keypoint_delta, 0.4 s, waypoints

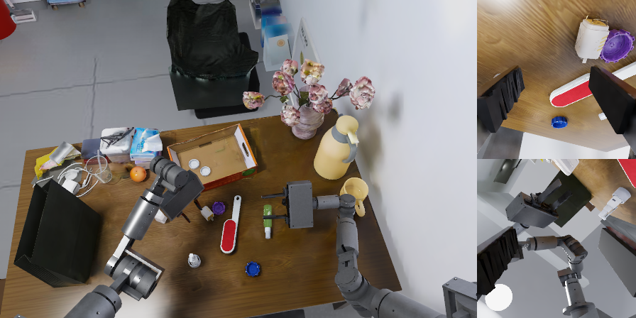R 75 1223 492, -100 0 -8, 6 64 -76, 70. L -192 1261 485, 25 95 -17, 67 -4 74, 56. Camera 1381, -2 87 49, 100 2 0

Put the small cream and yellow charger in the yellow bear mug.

R500500500500503496499497503 L561519522453514534434507540
